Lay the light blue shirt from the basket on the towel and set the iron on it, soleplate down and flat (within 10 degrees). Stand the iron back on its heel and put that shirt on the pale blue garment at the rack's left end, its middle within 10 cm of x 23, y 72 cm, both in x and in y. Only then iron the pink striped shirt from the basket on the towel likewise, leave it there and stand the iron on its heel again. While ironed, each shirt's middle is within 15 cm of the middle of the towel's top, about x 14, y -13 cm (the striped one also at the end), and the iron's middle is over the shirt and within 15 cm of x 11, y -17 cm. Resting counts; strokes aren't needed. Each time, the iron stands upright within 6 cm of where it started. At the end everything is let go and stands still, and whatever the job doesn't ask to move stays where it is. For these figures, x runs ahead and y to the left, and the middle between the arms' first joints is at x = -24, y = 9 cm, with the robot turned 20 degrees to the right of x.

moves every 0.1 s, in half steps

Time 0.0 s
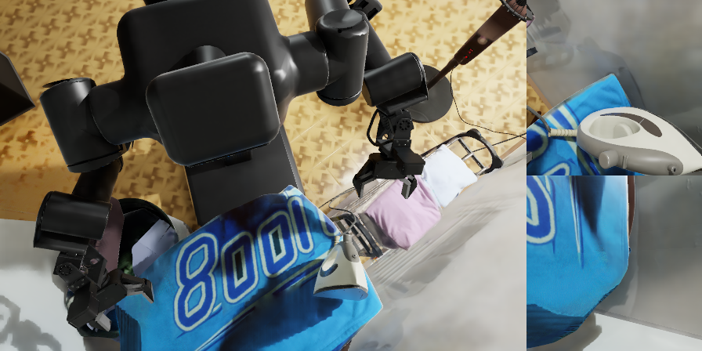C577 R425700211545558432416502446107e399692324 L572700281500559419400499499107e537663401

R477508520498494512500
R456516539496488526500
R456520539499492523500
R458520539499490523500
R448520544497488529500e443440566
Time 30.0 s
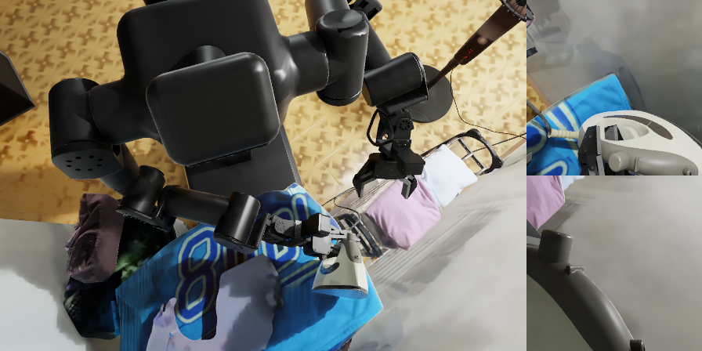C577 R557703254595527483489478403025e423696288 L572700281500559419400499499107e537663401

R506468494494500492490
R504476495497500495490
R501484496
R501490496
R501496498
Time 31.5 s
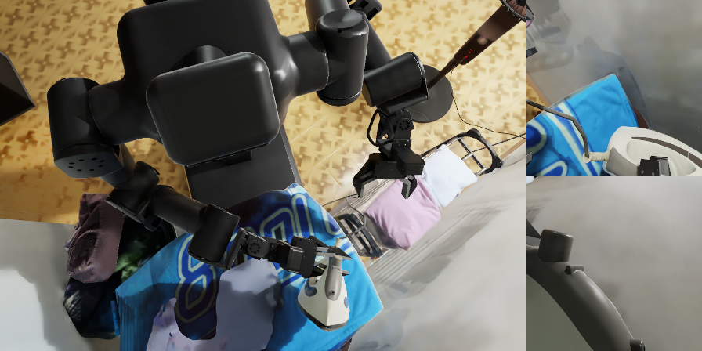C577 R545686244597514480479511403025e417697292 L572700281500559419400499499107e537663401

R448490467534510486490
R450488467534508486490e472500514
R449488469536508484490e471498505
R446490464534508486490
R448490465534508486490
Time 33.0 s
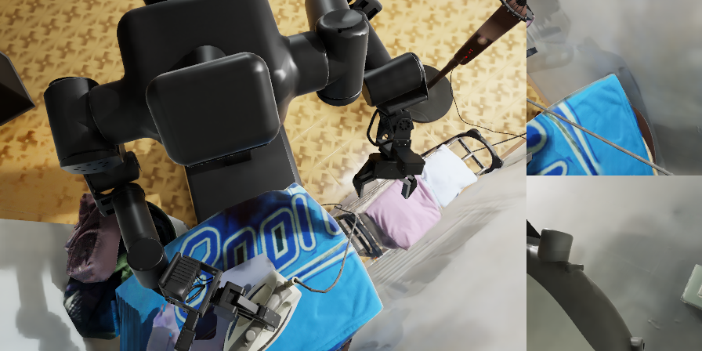C577 R504680213592499460484591461025e404696300 L572700281500559419400499499107e537663401

R464516480520502490490e470492497
R466516481520502490490e464490493
R459518478530502486490
R466516483520502490490
R460514479520504490490
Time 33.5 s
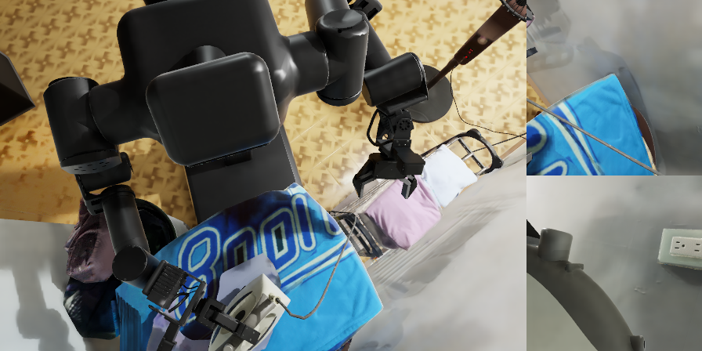C577 R494683206589499455491598481025e399695300 L572700281500559419400499499107e537663401

R455514477528502486490e472490495
R464514480520502490490e471490493
R469518484515502492490
R474514490516500488490
R474516490515500492490
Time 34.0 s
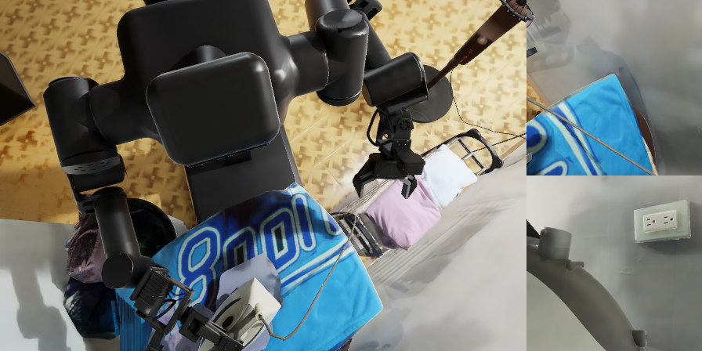C577 R485687200587501451498600498025e396693299 L572700281500559419400499499107e537663401

R484518497508498494490
R495518503504498495490
R498518506
R499508508
R503508509e486494498
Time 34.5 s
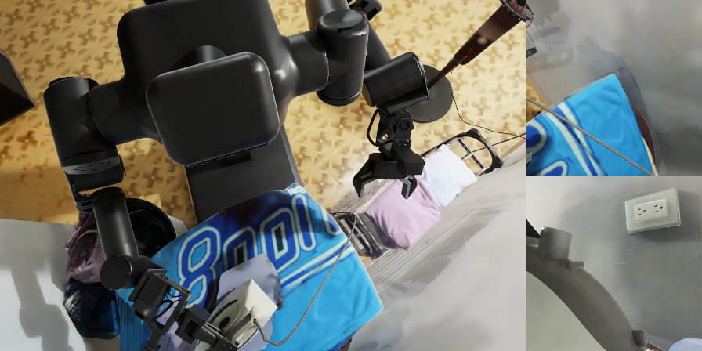C577 R483691198586501449499600501025e395693299 L572700281500559419400499499107e537663401

R505508512501496496490e486494498
R503510511
R503508511499496496490
R503510511499496496490
R505512512501494496490
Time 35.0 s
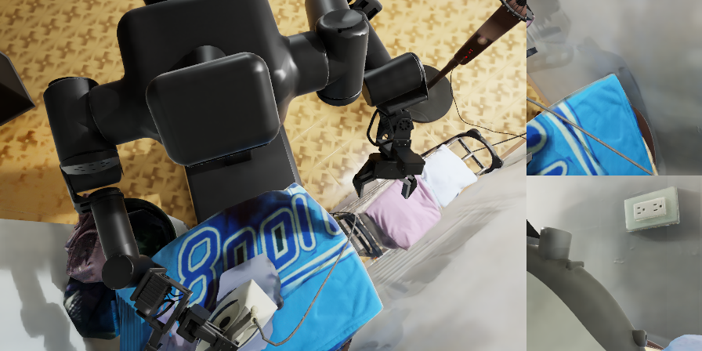C577 R483693198586500449501600501025e394693298 L572700281500559419400499499107e537663401

R505510512501494498519
R505508512503496499519
R505508512502496501515
R503514511
R503516511
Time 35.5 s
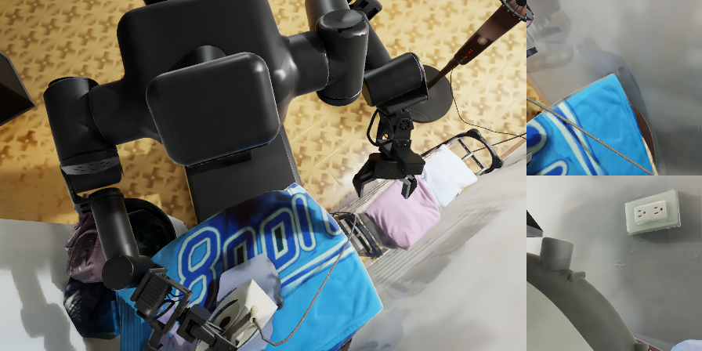C577 R484692198586499450502600500041e394693298 L572700281500559419400499499107e537663401

R503516511
R501512509
R500510506
R501506504
R501504503
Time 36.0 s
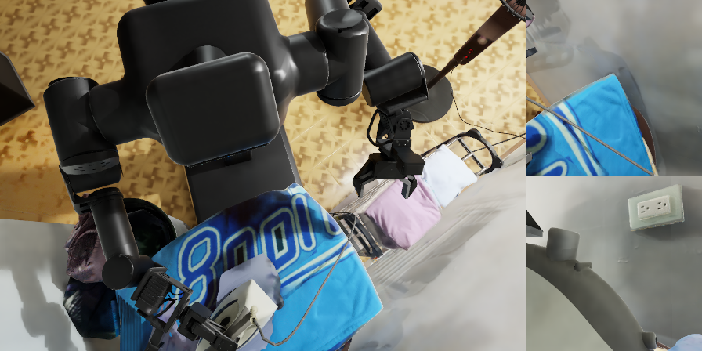C577 R484693199587500451501600501041e394693298 L572700281500559419400499499107e537663401

hold
hold
hold
R500500500500500500460
R500500500500500500460
R500500500500500500472
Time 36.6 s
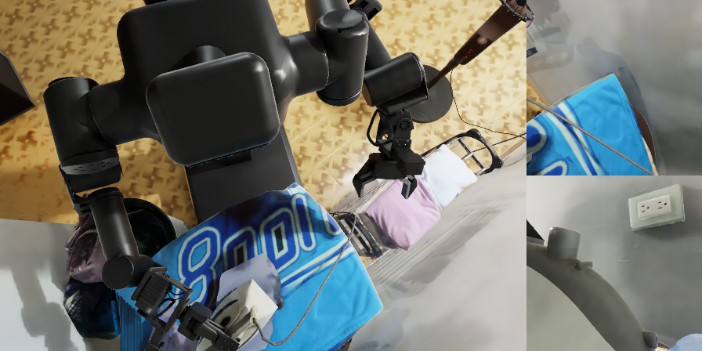C577 R484693199587500451501600501024e394693298 L572700281500559419400499499107e537663401

R500500500500500500476
R500500500500500500476
R500500500500500500476
R510462507495498503490
R520426515488496505490
R539426529475494505490
